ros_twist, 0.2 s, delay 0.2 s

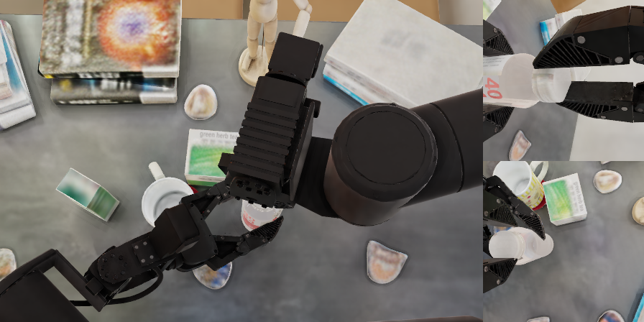R 281 16 195, 0 0 -100, -27 -96 0, 40. L 283 11 110, 46 -80 -38, -87 -50 0, 58. Camera 150 43 849, 26 1 -97, 3 -100 0

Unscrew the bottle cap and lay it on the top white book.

right_twist: {linear: {x: 0.004, y: 0.005, z: -0.005}, angular: {x: -0.05, y: 0.00, z: 0.73}}
right_gripper: {position: 0.000}
left_twist: {linear: {x: 0.007, y: 0.007, z: -0.002}, angular: {x: 0.01, y: -0.01, z: 0.02}}
left_gripper: {position: 0.017}
